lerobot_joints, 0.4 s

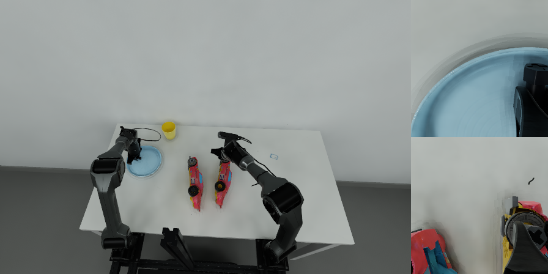R joints 34 105 -77 -17 46 50, 384 -105 136, 42 1 -91, -13 -99 -7, 20. L joints 5 124 -85 8 53 -83, 419 361 19, 5 12 -99, 99 -13 3, 14. Camera -134 -39 1023, 57 3 -82, 5 -100 -1
{"right_j1.pos": 33.8, "right_j2.pos": 105.2, "right_j3.pos": -76.6, "right_j4.pos": -17.5, "right_j5.pos": 46.5, "right_j6.pos": 49.7, "right_grip.pos": 20, "left_j1.pos": 4.7, "left_j2.pos": 123.6, "left_j3.pos": -85.1, "left_j4.pos": 7.9, "left_j5.pos": 53.1, "left_j6.pos": -83.1, "left_grip.pos": 14}

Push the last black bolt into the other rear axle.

{"right_j1.pos": 34.3, "right_j2.pos": 106.1, "right_j3.pos": -74.6, "right_j4.pos": -19.4, "right_j5.pos": 44.1, "right_j6.pos": 51.9, "right_grip.pos": 8, "left_j1.pos": 4.7, "left_j2.pos": 123.6, "left_j3.pos": -85.1, "left_j4.pos": 7.9, "left_j5.pos": 53.1, "left_j6.pos": -83.1, "left_grip.pos": 3}
